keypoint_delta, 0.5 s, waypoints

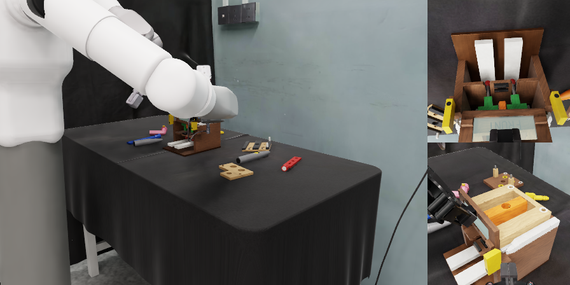R -45 231 1151, -16 31 94, 99 1 16, 0. L -115 216 1225, 35 86 37, -67 -4 74, 16. Camera 360, 0 26 97, 100 1 0

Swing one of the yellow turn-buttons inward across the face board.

R500500500499501500499501500 L497515505514501481493499505
